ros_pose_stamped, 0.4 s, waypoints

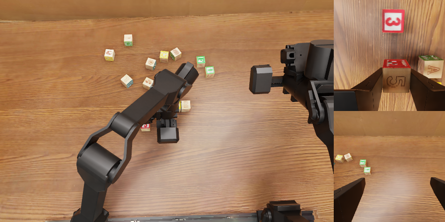R 354 -248 296, 74 1 -67, 2 -100 0, 86. L 314 39 59, 0 9 -100, 100 2 0, 27. Camera 18 39 904, 36 -1 -93, -4 -100 -1
right_pose: {position: {x: 0.3537, y: -0.2478, z: 0.2964}, orientation: {x: -0.913, y: -0.010, z: -0.407, w: 0.002}}
right_gripper: {position: 0.0860}
left_pose: {position: {x: 0.3140, y: 0.0387, z: 0.0595}, orientation: {x: -0.700, y: -0.712, z: -0.030, w: 0.031}}
left_gripper: {position: 0.0267}

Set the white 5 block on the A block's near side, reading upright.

right_pose: {position: {x: 0.3537, y: -0.2478, z: 0.2965}, orientation: {x: -0.913, y: -0.010, z: -0.407, w: 0.002}}
left_pose: {position: {x: 0.3124, y: 0.0342, z: 0.0583}, orientation: {x: -0.707, y: -0.706, z: -0.031, w: 0.032}}
left_gripper: {position: 0.0215}
